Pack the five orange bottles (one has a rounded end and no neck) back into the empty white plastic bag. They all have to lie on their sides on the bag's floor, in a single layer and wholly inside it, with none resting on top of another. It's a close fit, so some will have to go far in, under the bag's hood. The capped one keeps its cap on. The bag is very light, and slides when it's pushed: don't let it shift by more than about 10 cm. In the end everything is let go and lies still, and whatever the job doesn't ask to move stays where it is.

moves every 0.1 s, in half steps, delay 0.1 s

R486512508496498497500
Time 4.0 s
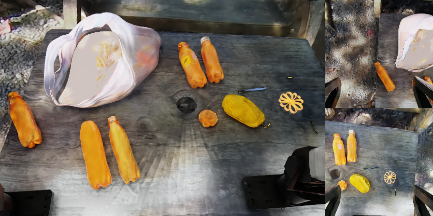C559 R580563344494588547599501511098 L406561330497588548600500506098

R473526513494498497500
R448552526484496493500
R434570538481498490500
R416594551473500485488
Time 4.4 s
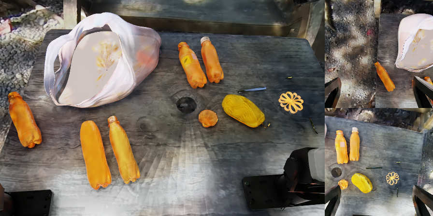C559 R573567346493590544599499517098 L406561330497588548600500506098

R408608553472504481488
R400616555472506479480
R399616553474506478485
R399616553476506477486
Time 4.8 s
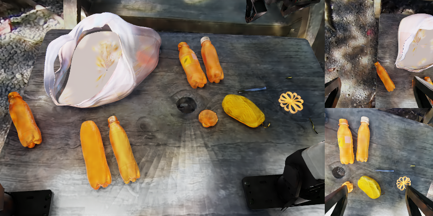C559 R555585354499596528597494524076 L406561330497588548600500506098

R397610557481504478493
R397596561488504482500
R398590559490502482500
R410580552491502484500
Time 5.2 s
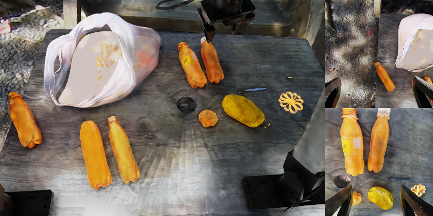C559 R538605361510599512595487529066 L406561330497588548600500506098

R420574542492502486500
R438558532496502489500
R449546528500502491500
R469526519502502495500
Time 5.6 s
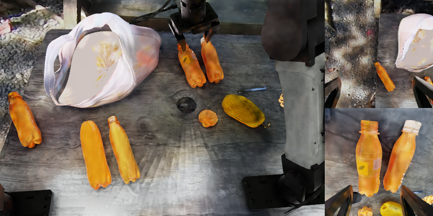C559 R525618367516598505593483532066 L406561330497588548600500506098

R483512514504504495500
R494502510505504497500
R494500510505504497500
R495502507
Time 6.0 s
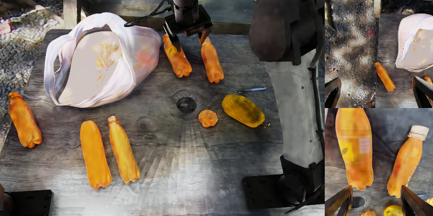C559 R523620368517598505593482532066 L406561330497588548600500506098

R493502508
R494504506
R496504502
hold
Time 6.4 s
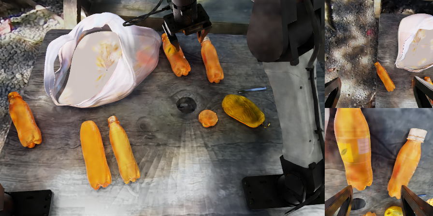C559 R522620369518598507593481531066 L406561330497588548600500506098

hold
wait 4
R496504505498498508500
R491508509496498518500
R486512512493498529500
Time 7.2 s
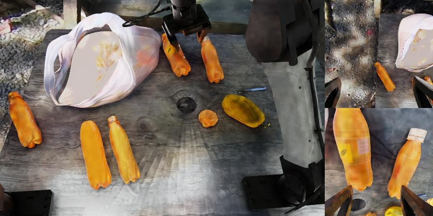C559 R522621369518598507593481530066 L406561330497588548600500506098

R483516511488496536500
R490520508485496538500
R489520506483494539500
R485520501484492541500
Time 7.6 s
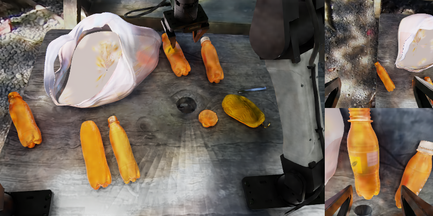C559 R519622373503600506595496530066 L406561330497588548600500506098

R480520502485492543500
R480534497485492538500
R479542495486492533500
R480560488487494523500
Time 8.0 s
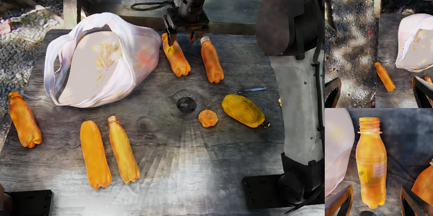C559 R516625376485599503594514531066 L406561330497588548600500506098

R481576483487494514500
R488574479489496509500
R491566480489496506500
R498542483491498505500
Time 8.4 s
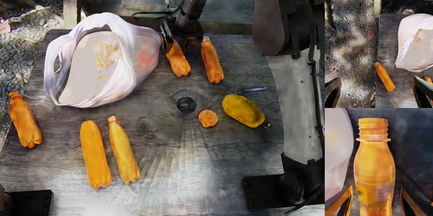C559 R514635377479598501593520531066 L406561330497588548600500506098

R499524485494498506500
R499514485494498506494
R499510485494498506494
R498506488494498506494
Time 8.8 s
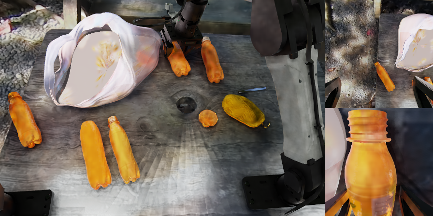C559 R514638376479598500593520531062 L406561330497588548600500506098

R498508488494498506500
R499506489496498505477
R501502493497498504479
R502500495498498501490
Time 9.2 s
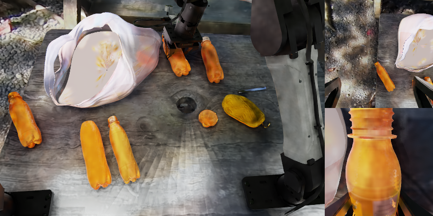C559 R513639375477597498592522531047 L406561330497588548600500506098

R502500495498498501491
R509482491499504507491
R515466485498512513491
R518442474498518517490 L503498501
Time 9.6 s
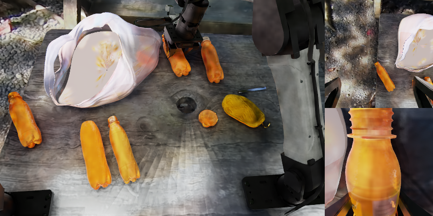C559 R513638374476597498592524531046 L406561330497588548600500506098

R515418478500522521490 L504498503504502498500
R503384476506528527490 L522506499511506494500
R486360475510532531490 L543514495519510489500
R460340465510536538490 L579526482533520482491
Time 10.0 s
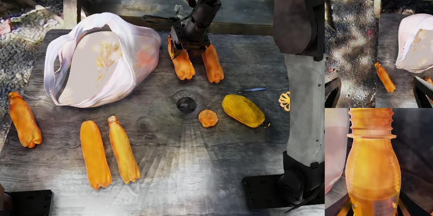C559 R516631368467594497592533521046 L407563330498587549600500505098

R439336456510540543490 L606530469544526476491
R415344449506542545490 L630544454549532469488
R393354438501540543490 L640556448550536463492
R379368439497542545490 L630560449543536462490
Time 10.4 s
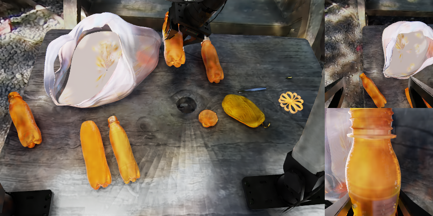C559 R506608362449585511586550509046 L422570326512571569599493490085

R376382440493544545490 L613558452535532465494
R370406442488544545490 L586546462525526470500
R367426445486546542490 L566544466516520475500
R373458451485546538490 L540522481508512482500
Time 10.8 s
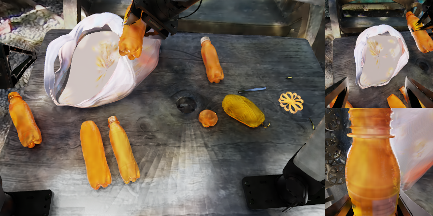C559 R482592352431569520570571499046 L439580319535551579594484469077

R379478459485546535490 L521506488505506488500
R399500469484542529490 L510492497502502492500
R414524477481538524490 L510492497503504494500
R439534485481532515490 L510490497504504495500
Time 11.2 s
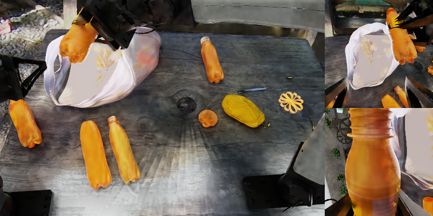C559 R459586342420553527552585489046 L442583318538549579592480467077

R456526490485528510490 L510490497504504495500
R476508502492522507490 L507494496
R491496509497518504490 L505496497
R499494514499514503490
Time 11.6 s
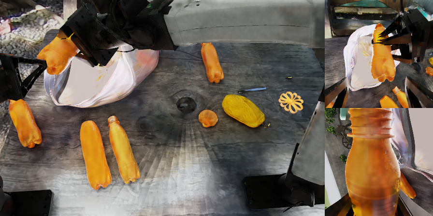C559 R452591339419551530546586478046 L443582317540547579592479466077

R499494514501512502490
R500494512503510501490
R500496512503510501490
R498494508503508501490
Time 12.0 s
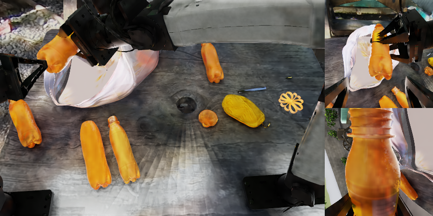C559 R452591340420551532545586476046 L443582317541546579591479465077

R498496505
R497496504
R498494501
R498494501
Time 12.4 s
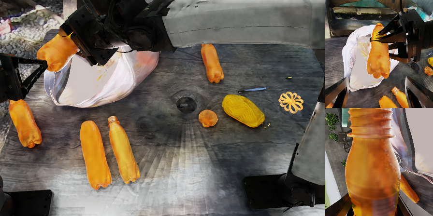C559 R452591340421551535545586475046 L443582317541546579591479465077

R497494499
R497494499
R497494499
R497494499
R497494499
R498494501
R498494501
R498494501
R498494501
R498494501
hold
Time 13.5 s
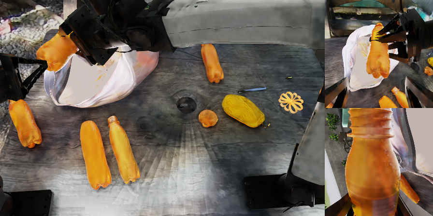C559 R452591341421550535544586475046 L443582317541546579591479465077

hold
hold
hold
L509510516
L517518532500502500500
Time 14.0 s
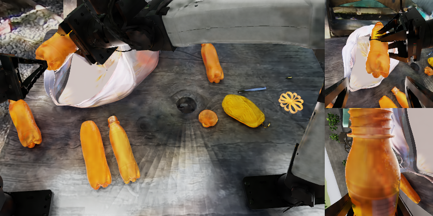C559 R452590341421550535544586476046 L443581318541545579591479464077

L523538547496502500493
L525554557489500501493
L521552550489498501494
L515544540492496502500
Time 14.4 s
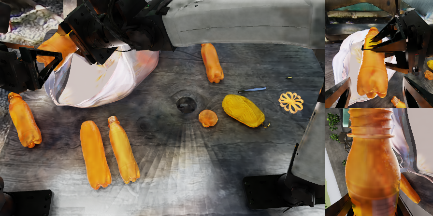C559 R452590341421550535544586476046 L448583324545543578589479460071

L505528522494496501495
L497518511494494501500
L494510506496494500494
L495508503496496502495
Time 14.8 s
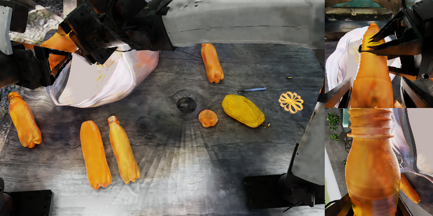C559 R452590341421550535544586476046 L451588329545545577589478460064

L495508503496496502493
L496508502
L496506502498498501477
L498504501498498501479
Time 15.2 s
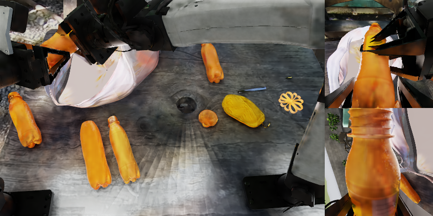C559 R452590341421550535544586476046 L450589329544546577590479462052

L498504501498500501490
L500502500499500498494
R500500500500500500521 L500502500500500500494
R500500500500500500521 L500502500500500500494
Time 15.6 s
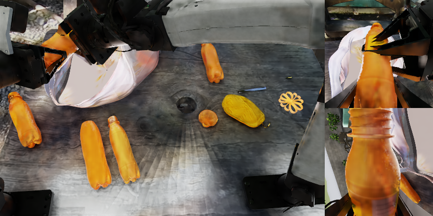C559 R452590341421550535544586476049 L450589329543546578590479463042

R500500500500500500513 L500502500500500500504
hold
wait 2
R521494500498496492500
R540488498494492485500
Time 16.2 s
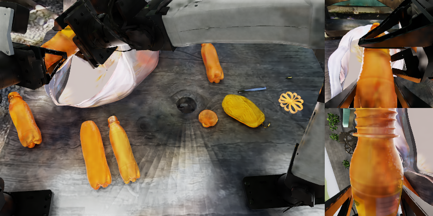C559 R452591340422551535545586475065 L450589329543546577590479463042

R573468508495486478500
R600444520498480476500 L499496503
R633454543501476470500 L485518497493498508500
R648476558505470463500 L473542488488498516500
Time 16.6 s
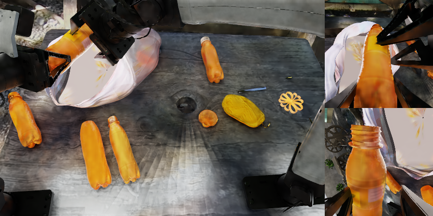C559 R464592341431568525561573470066 L451591329545548575589478461042

R646508566506462460500 L479572495480506525500
R637524566507456459500 L490590508476514531500
R632548569506454458500 L519598551478520530500
R633572571503452455500 L542594589483524528500
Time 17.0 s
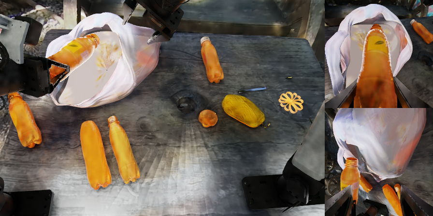C559 R491593352449585513581553474066 L449601330540560570591483462042

R636578573503454455500 L556568597492524518500
R640576576504454454500 L565538592502524508500
R640572571509456454500 L558506580512520500500
R642572570509456454500 L547510561508516498500
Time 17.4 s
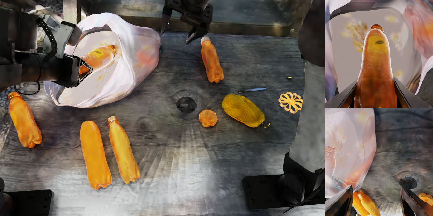C559 R513606362469595501594531488066 L456616345539569561589489456042

R631566560508462457500 L531506531504512498500
R620562553505466459500 L525494516504512498500
R599550539503472464500 L521482509505512497500
R582540533502476471500 L522480511505510497500
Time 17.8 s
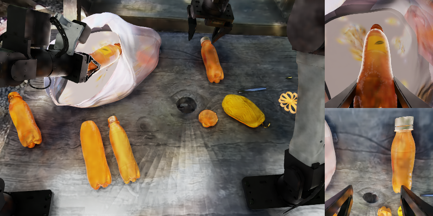C559 R532617372488599500599512503066 L458620350540569561588490454042

R556524519503482480500 L521480509505510497500
R535512510502488487500 L521480509505510497500
R522504502500492491500 L516486505504508498500
R516504500499496494500 L512494500
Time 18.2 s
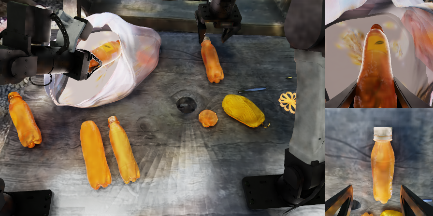C559 R539620375496600500599504511066 L459618351542567561587490452042

R514504501500498496500 L506500499
R513506502
R513506499
R510506497
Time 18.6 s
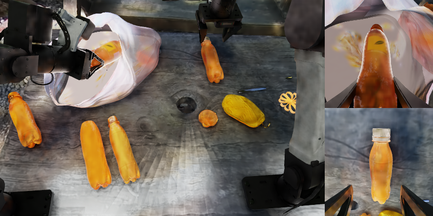C559 R540620375497600501599502512066 L461617351543567561586490450042

R505506497
R503506496
R502506495
R500506496
R500506496
R500504496
R500504496
R501504497
